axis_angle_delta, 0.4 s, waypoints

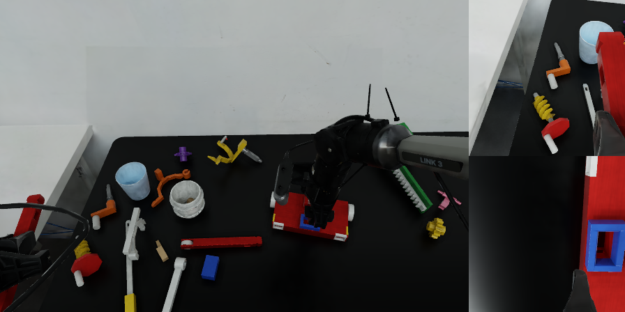R 355 -124 102, 8 -2 -100, 97 -23 8, 49. L 199 324 290, 79 11 -61, 14 -99 -1, 18. Camera 20 25 635, 68 3 -73, -1 -100 -4

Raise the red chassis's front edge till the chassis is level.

right position: 0.6 0.1 -5.6; gripper: 5.0
left position: 0.0 0.0 0.0; rotation: -1.00 -0.08 0.00 0.2; gripper: 0.0
